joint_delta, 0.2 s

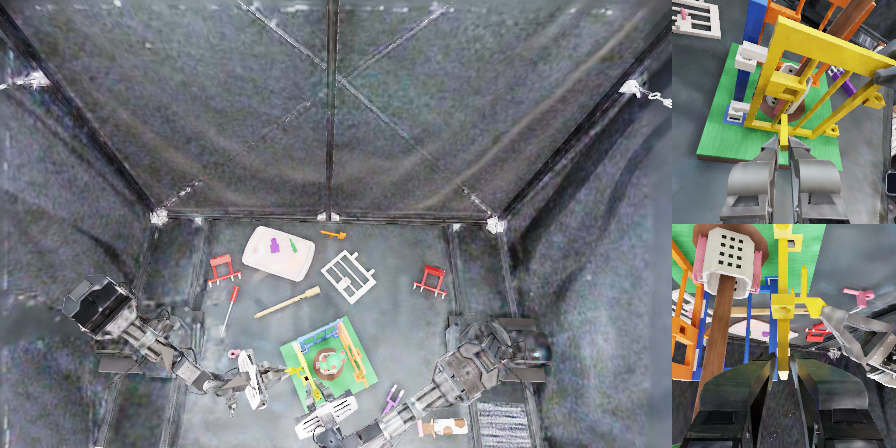R joints 33 32 -23 -48 87 -79, -125 29 181, 65 33 -68, -45 89 0, 9. L joints -34 -6 54 91 36 32, -92 109 108, 17 -79 -59, -83 -44 34, 6. Camera -197 -1 1249, 44 -2 -90, 2 -100 3

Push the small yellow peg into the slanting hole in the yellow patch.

R500500500500500500499 L517510489516486500494
